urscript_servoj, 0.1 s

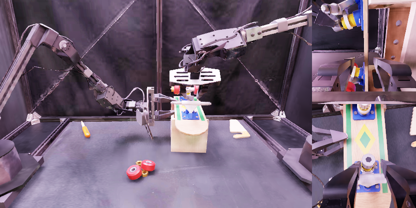R joints -6 7 8 -42 78 99, 187 -105 202, 64 -9 -76, -10 -99 3, 31. L joints 41 35 16 -125 66 -121, 258 -58 136, -10 -100 0, 3 0 -100, 35. Camera -467 43 409, 94 -4 -34, -4 -100 0
servoj([-0.1030, 0.1230, 0.1454, -0.7261, 1.3643, 1.7193]) # right
rq_move(119) # right
servoj([0.7127, 0.6174, 0.2777, -2.1840, 1.1453, -2.1133]) # left
rq_move(98) # left

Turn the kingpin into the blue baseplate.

servoj([-0.0653, 0.1043, 0.0650, -0.6942, 1.4503, 1.6330]) # right
rq_move(121) # right
servoj([0.6932, 0.6440, 0.2509, -2.2007, 1.1288, -2.1205]) # left
rq_move(102) # left
